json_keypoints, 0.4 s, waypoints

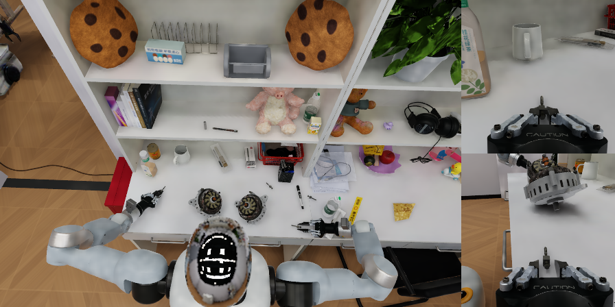R 361 -362 8, 15 89 -42, 99 -17 0, 25. L 520 377 7, 80 -44 -41, -48 -88 -1, 12. Camera -143 -26 1368, 57 2 -82, 5 -100 1
{"right": {"points": [342.8, -468.7, 58.7, 338.8, -357.8, 7.8, 383.5, -365.3, 8.0]}, "left": {"points": [423.8, 429.1, 56.7, 512.1, 362.5, 7.3, 527.6, 390.8, 7.4]}}

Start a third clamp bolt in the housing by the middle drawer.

{"right": {"points": [341.9, -469.0, 58.8, 350.4, -360.2, 7.7, 370.1, -363.6, 7.7]}, "left": {"points": [423.7, 429.0, 56.7, 515.0, 367.9, 7.3, 524.6, 385.4, 7.4]}}
